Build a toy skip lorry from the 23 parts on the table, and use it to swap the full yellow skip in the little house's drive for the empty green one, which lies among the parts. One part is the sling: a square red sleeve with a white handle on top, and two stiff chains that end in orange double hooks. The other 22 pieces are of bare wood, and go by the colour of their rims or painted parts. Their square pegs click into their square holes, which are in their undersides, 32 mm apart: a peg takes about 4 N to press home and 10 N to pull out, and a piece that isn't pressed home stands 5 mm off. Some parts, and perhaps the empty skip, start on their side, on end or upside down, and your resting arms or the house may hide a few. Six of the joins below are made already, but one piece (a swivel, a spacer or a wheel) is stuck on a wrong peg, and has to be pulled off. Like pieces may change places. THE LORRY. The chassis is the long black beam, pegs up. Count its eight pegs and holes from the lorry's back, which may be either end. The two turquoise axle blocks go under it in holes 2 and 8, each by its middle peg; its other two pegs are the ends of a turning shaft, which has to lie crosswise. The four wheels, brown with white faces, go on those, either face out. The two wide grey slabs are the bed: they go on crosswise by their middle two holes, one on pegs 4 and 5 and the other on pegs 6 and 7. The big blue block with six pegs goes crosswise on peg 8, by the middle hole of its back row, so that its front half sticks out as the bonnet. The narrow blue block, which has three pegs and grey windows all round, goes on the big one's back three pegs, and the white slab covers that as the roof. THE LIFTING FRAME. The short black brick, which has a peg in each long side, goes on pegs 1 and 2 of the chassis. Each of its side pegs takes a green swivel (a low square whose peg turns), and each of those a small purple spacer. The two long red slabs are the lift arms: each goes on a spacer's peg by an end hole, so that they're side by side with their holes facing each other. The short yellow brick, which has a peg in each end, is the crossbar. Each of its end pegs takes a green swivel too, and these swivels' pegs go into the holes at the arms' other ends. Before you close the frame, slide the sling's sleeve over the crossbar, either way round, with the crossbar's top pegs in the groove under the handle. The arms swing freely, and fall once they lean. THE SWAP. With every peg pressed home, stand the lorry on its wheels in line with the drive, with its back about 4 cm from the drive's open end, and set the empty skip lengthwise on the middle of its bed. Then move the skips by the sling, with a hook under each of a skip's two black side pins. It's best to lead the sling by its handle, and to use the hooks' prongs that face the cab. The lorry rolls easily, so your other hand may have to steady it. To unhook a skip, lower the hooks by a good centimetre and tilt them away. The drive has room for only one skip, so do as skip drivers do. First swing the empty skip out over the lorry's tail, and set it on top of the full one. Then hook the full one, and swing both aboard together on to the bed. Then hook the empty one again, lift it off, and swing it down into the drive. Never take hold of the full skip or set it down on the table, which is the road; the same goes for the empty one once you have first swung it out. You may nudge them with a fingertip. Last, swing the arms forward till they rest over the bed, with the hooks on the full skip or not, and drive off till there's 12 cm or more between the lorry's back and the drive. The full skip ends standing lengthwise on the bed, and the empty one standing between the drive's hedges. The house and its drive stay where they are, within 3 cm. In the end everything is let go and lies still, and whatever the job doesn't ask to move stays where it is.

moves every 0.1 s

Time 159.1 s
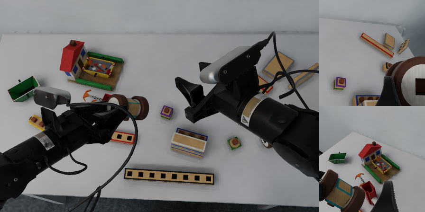C565 R508612317439537570578511562050 L473627308565539565574448457051

R495475513524497486500 L497492504488492486490
R495475512524497486500 L497493505488492486490
R493474511525496487500 L497494506488492486490
R492473510525496487500 L497495506488492485490
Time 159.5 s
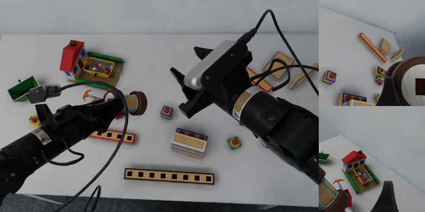C565 R506607321441530575574483565050 L471626311564538567569433473051

R489472508525495488500 L497495506487492485490
R488471506524495488500 L497495507487492484490
R484471503524495489500 L497496508486492484490
R482471502525494490500 L497496509486491483490
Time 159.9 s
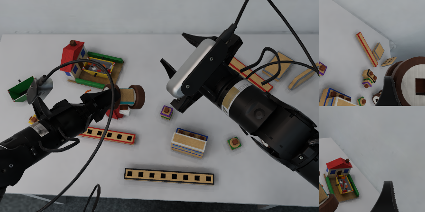C565 R501601323440521577566458562050 L469626314562538568559419492051

R479471499525493491500 L497497509485491482490
R477471497524492492500 L496498510485490482490
R475471494523492493500 L496498510486490482490
R474472492522492494500 L496498511486490482490
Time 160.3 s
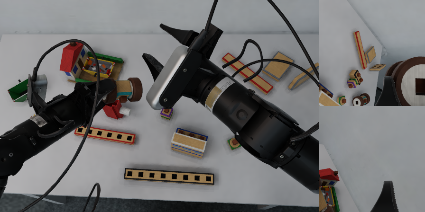C565 R493595322435511575554437556050 L467628318560539570542410514051

R474476491521492494500 L495499512486490483490
R473480491521492494500 L494500513486490483490
R471493495518493491500 L494504514486490483490
R469503498515494489500 L494507515485490483490
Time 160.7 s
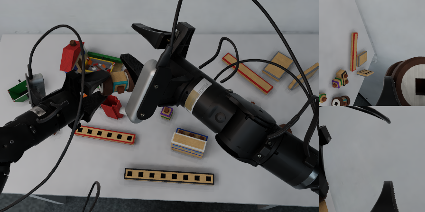C565 R483593321429504570542423547050 L465630324557541571522409535051

R472516503510496489500 L495510514487492486490
R477524507506498489500 L496512513489493489490
R480527509504499489500 L497512511490494491490
R487518506503500493500 L499509507493496493490
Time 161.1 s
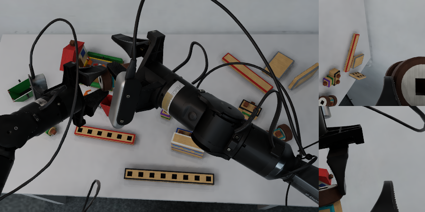C565 R475603323428511568530416545050 L463635328556544570509413548051

R491521507501501493500 L498510506494497495490
R493526509499502492500 L498512506494497496490
R492534512497503490500 L497514508493496496490
R495529510498503492500 L498511506495497496490
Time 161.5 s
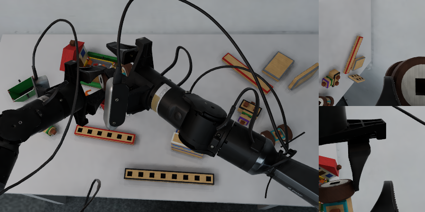C565 R472612326430519569522414546050 L462639331554547570503416554051

R497531510497503492500 L497511506495497497490
R497533510497503491500 L497512506495497497490
R497538512496504490500 L497514507494497497490
R499530510497503492500 L498511505495498497490
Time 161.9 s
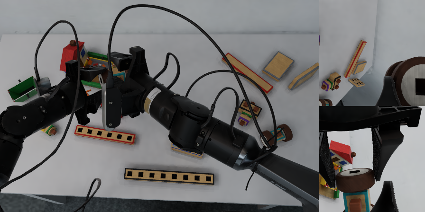C565 R470624329434529569515414550050 L461643333552550569499420559051

R501530510497503491500 L498512504495497497490
R502533511498504490500 L498513505494497496490
R502537511497504489500 L497515505494496496490
R503531510497504492500 L498512504495497497490
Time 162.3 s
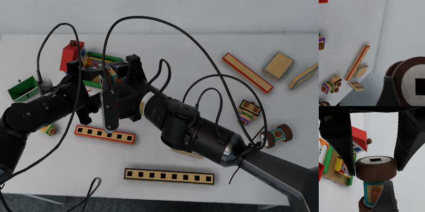C565 R469636331439538569507415553050 L460648335551553568495423564051

R504526509498503493500 L498510503496498497490
R505520507499503494500 L498508503496498497490
R505518507499503494500 L498508502497498498490
R505516507499503495500 L499507502497499498490
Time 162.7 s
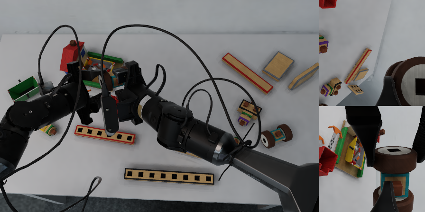C565 R469644332442544569502417555050 L459651336550555567492426567051

R505513506499503496500 L500505501497499498490
R505510505499503496500 L500504501
R505508505499503497500 L500503500
R504507506500502497500 L500503500499500499490
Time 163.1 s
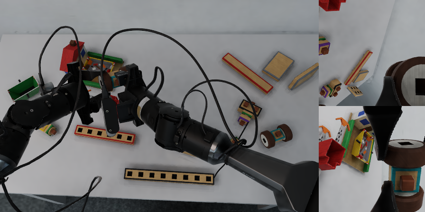C565 R469648333445548569499418557050 L459653336549556566490428568051

R504506506500502497500 L500503500499500499490
R504506505500502497500 L500503500498499499490
R504504504 L501502500
R504500504
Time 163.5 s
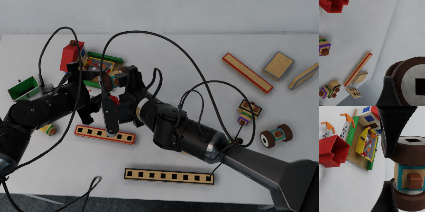C565 R469651333447550569498418557050 L458654337548557567488429569051

R504498504
R504498504
R504498503
R504497503
R503497503
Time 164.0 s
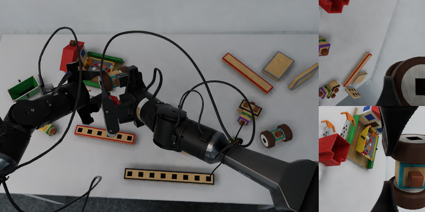C565 R470651333448550569497418557050 L458654337548557567487429570051

R502497502
R502497502
R501497502
R501497501
